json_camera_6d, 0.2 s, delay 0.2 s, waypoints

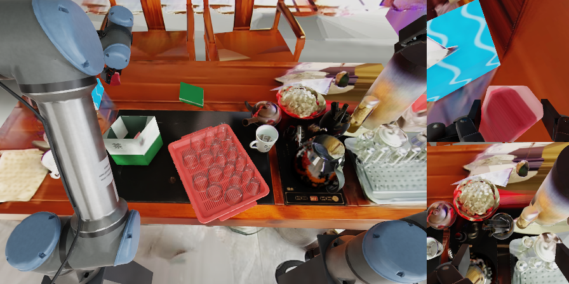R 456 -207 544, 1 11 99, 100 4 -2, 87. L -420 -271 1013, -42 42 80, 41 -70 58, 64. Camera 753, -1 -57 -82
{"right": {"position": [0.456, -0.207, 0.544], "rotation": [0.040, -0.994, 0.105, 0.999, 0.038, -0.016], "gripper": 0.087}, "left": {"position": [-0.420, -0.271, 1.013], "rotation": [-0.808, -0.575, -0.127, 0.410, -0.704, 0.580], "gripper": 0.064}}

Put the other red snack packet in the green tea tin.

{"right": {"position": [0.456, -0.207, 0.544], "rotation": [0.040, -0.994, 0.105, 0.999, 0.038, -0.016], "gripper": 0.087}, "left": {"position": [-0.406, -0.286, 0.943], "rotation": [-0.794, -0.608, 0.008, 0.485, -0.624, 0.613], "gripper": 0.025}}
